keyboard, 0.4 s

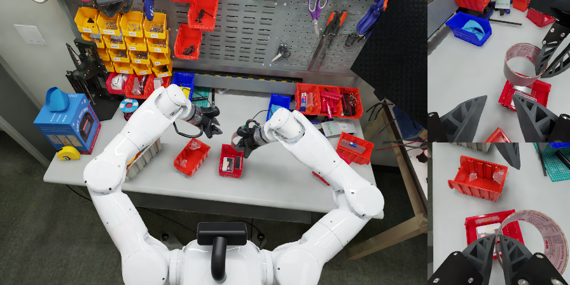R 109 915 582, -46 85 25, 36 -7 93, 4. L 32 877 642, 60 78 20, 25 5 -97, 32. Camera 1089, 1 84 55, 100 -1 0

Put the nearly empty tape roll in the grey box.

R> a14 w1 q1 x4 L> d24 r1 w4 e5 j1
